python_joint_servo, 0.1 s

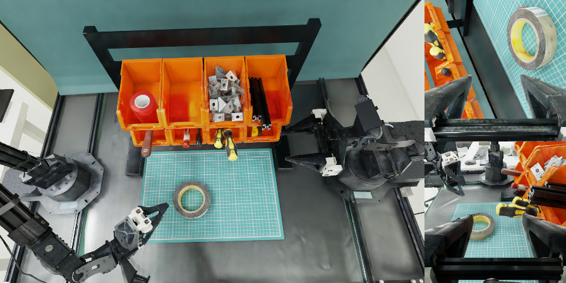R joints 0 -55 68 1 -5 0, 1 -183 267, 0 99 -13, 100 -1 -2, 60. L joints -52 5 36 66 74 -36, -126 141 139, 58 -66 -48, -28 40 -87, 60. Camera -210 -4 758, 42 0 -91, -3 -100 -2
right.servo_j([-0.006, -0.966, 1.187, 0.023, -0.093, 0.001])
right.gripper.move(0.060)
left.servo_j([-0.911, 0.085, 0.631, 1.155, 1.290, -0.630])
left.gripper.move(0.060)

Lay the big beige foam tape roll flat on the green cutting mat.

finish()
